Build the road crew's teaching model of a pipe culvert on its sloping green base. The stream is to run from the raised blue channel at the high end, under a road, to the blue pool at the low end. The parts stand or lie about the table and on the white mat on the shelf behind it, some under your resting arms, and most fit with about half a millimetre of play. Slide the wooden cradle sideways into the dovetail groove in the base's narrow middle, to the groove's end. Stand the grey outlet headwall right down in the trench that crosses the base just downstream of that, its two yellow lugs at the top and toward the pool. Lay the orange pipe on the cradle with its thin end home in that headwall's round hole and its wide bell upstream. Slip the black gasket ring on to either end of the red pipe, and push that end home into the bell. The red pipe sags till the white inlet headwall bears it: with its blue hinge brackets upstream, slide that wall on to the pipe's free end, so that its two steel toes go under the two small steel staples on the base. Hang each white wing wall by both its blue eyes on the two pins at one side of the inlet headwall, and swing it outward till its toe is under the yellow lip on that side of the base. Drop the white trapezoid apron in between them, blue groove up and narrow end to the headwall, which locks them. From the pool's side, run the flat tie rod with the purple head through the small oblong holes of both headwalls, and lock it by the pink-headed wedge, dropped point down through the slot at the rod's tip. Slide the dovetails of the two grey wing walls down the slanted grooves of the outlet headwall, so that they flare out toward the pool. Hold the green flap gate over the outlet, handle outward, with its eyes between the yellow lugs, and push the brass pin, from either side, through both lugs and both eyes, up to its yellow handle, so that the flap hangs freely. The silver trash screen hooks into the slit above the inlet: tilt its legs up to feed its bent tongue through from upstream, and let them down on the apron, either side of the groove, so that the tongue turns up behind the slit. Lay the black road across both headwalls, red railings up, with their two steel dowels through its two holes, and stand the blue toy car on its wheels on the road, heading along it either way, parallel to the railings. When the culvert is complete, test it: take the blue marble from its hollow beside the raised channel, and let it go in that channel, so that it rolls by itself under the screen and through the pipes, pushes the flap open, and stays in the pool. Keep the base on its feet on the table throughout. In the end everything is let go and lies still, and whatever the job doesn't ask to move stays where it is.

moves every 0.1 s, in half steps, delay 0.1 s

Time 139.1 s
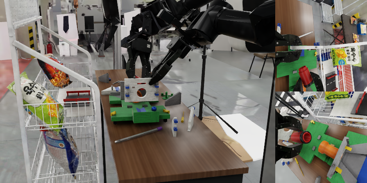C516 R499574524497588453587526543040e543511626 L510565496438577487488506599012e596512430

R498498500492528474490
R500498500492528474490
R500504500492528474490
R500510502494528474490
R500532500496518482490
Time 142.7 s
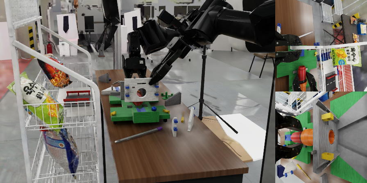C516 R498592527506584446599500512040e560534614 L510565496438577487488506599012e596512430

R500500504
R500500506
R500500504
R500500506
R500500506
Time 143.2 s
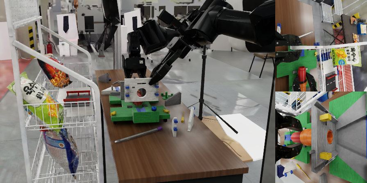C516 R498592528506584446599500512040e560534615 L510565496438577487488506599012e596512430

R500500508e508506498
R500500506e508506498
R500500502
R500500504
hold
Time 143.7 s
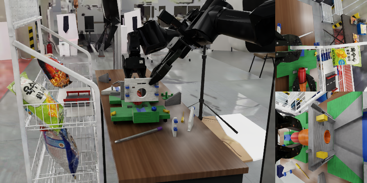C516 R498592530506584446599500512040e561535615 L510565496438577487488506599012e595512430

hold
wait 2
L496506528
L494512558
L498516564
L498518562
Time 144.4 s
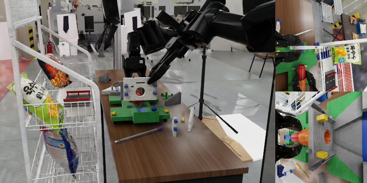C516 R498592530506584446599500512040e561535616 L509566502438577487487506599012e592515435

L494520562
L498518558502504498490
L500526538e482506524
L498532524
L498532522
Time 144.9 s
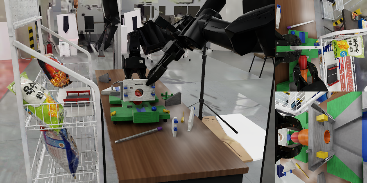C516 R498592530506584446599500512040e561535616 L508571514438578488488506599012e586520443

L500520514
L502518510
L500518506
L502520506
L502518504
